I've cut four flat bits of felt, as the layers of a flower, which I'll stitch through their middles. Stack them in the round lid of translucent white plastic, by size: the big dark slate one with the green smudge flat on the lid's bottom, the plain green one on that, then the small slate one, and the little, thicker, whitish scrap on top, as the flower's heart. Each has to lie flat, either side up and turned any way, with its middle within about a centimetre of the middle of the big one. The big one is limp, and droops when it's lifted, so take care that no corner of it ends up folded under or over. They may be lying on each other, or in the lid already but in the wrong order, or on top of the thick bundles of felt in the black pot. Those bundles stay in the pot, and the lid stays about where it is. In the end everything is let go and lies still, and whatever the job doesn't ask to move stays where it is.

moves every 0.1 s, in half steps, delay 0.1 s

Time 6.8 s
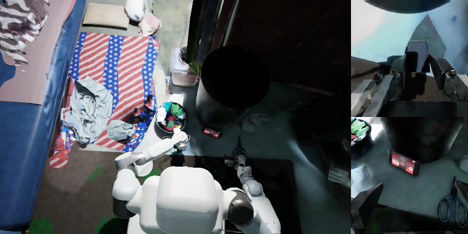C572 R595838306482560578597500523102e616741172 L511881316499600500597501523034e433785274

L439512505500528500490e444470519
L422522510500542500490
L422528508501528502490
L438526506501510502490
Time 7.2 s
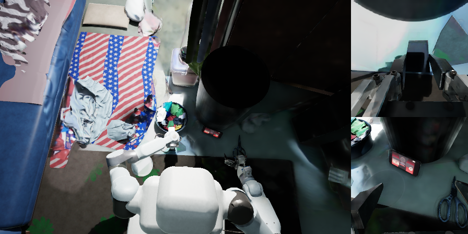C572 R595838306482560578597500523102e616741172 L497884317500600500600500502034e423780276

L466524500e479482511
L478522498e489484517
L492510502
L496504502
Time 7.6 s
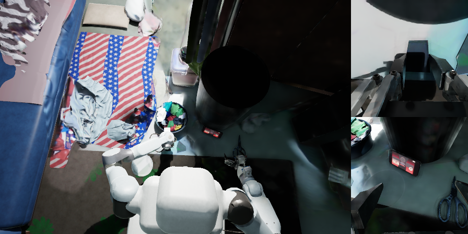C572 R595838306482560578597500523102e616741172 L491888317500600500600500499034e418777277

hold
hold
hold
L503500501500502500514
L501500502500502500510
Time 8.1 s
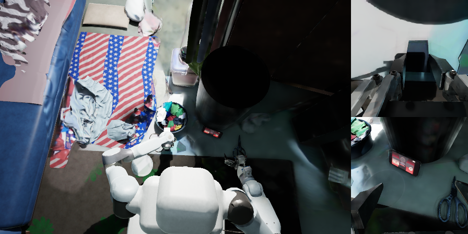C572 R595838306482560578597500523102e616741172 L490888317499600500600501499035e418776278

L502500499500502500507
hold
hold
hold
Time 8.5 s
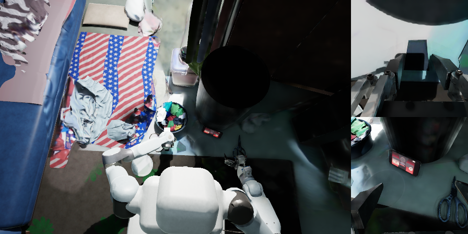C572 R595838306482560578597500523102e616741172 L490888317499600500600501499043e418776278

L504484500502500499485
L508468502502502499485
L524464510502506499490
L538468520504510498500
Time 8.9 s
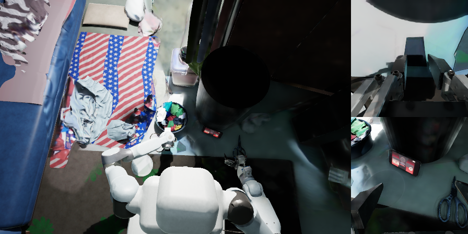C572 R595838306482560578597500523102e616741172 L491885317499600501600501497030e418776279

L539480518505518497500e512482535
L526492511508522498500e504476537
L523498513511532499500
L531500515512540498500
